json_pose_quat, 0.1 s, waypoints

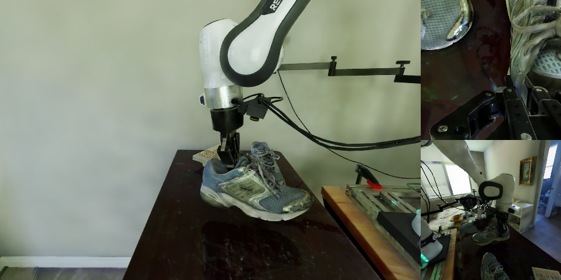R 448 -129 118, -14 0 -99, 25 97 -4, 14. Camera 465 387 377, 8 -94 -33, -100 -8 0
{"arm": {"position": [0.448, -0.129, 0.118], "rotation": [0.070, -0.128, -0.989, 0.011], "gripper": 0.014}}

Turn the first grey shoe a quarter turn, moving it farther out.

{"arm": {"position": [0.456, -0.138, 0.117], "rotation": [0.074, -0.248, -0.966, -0.003], "gripper": 0.000}}
